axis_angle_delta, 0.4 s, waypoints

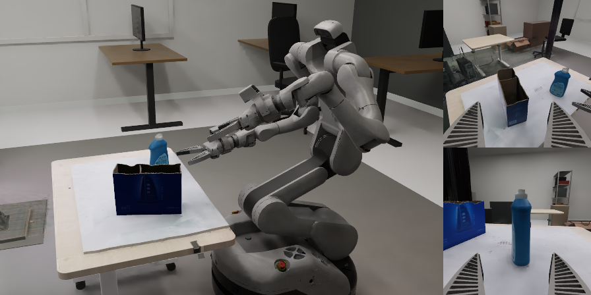R 425 -185 72, 98 12 -14, 12 -99 0, 119. L 427 226 314, 69 -52 -50, -60 -80 0, 119. Base. Camera 961 1650 817, -34 -88 -34, -93 36 0

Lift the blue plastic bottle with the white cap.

right position: 0.0 0.0 0.0
left position: 0.0 0.0 0.0
base: 1.8 0.3 0.0
